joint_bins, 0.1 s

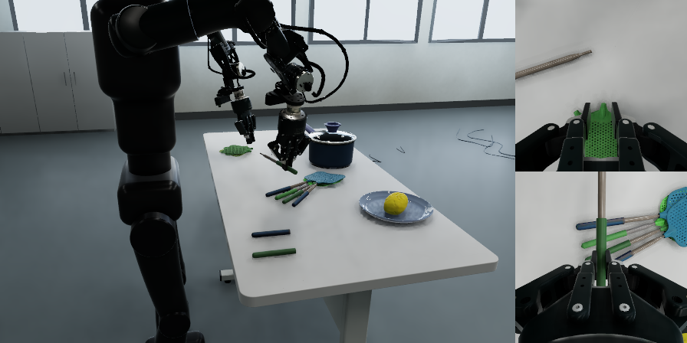R joints 100 -13 -45 71 -116 0 38, 374 -116 108, -1 26 -97, 95 31 7, 13. L joints -87 41 52 -82 -106 14 7, 351 339 56, 22 -16 -96, -58 -81 0, 27. Camera 69 -1220 509, 18 92 -35, 98 -19 0

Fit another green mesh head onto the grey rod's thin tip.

131 130 120 128 135 123 126 0 130 127 128 130 128 127 129 81
